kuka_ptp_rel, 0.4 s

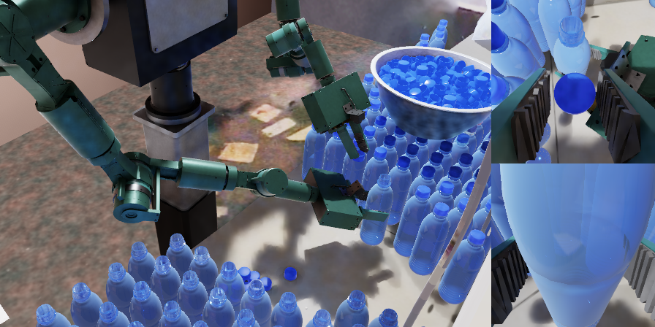R joints -77 109 67 -53 -57 3 45, 482 134 112, 68 64 -34, 69 -72 1, 60. L joints 68 98 -40 -108 20 103 -47, 407 153 235, 63 -14 -77, -22 -98 0, 31. Torso joints 237. Base. Camera 697 -692 873, -46 64 -62, 81 58 0

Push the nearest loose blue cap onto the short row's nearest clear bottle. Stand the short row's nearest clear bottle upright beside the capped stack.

R: PTP_REL {A1 0.35, A2 -0.21, A3 -1.41, A4 -0.07, A5 -3.42, A6 1.04, A7 5.14}
R: GRIP(52.9)
L: PTP_REL {A1 -2.08, A2 1.19, A3 -0.84, A4 3.56, A5 0.18, A6 0.35, A7 -2.27}
L: GRIP(28.0)
